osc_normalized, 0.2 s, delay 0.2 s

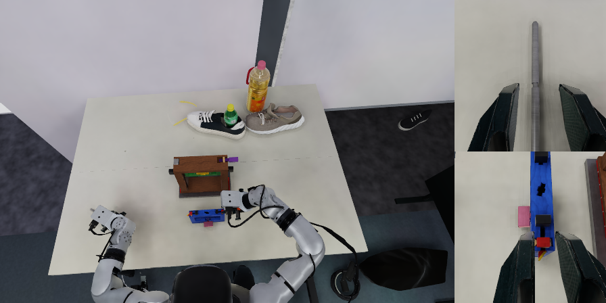R 290 -47 142, 0 71 -70, 100 2 2, 16. L 310 400 32, 41 69 -60, 86 -51 0, 30. Camera 36 -40 1035, 47 -3 -88, -5 -100 1

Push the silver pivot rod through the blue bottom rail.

[0.000, 0.000, 0.000, 0.000, 0.000, 0.000, 0.63, 0.030, 0.036, -0.045, -0.004, 0.002, -0.007, 0.27]
